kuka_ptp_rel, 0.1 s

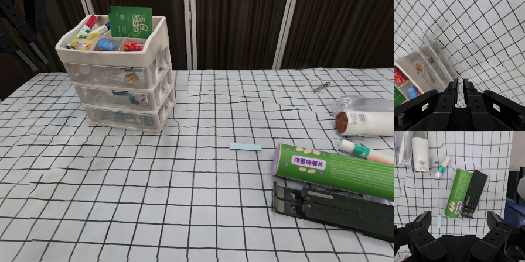R joints -1 -40 0 -153 0 112 45, 332 -252 315, -1 0 -100, -100 1 1, 85. L joints -6 -49 6 -172 13 144 75, 357 253 272, 37 5 -93, -72 65 -25, 10. Camera 78 27 378, 74 2 -67, 0 -100 -3

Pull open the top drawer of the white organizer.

L: PTP_REL {A1 -7.13, A2 -1.38, A3 11.91, A4 -0.04, A5 16.41, A6 -0.07, A7 -6.13}
L: GRIP(9.9)
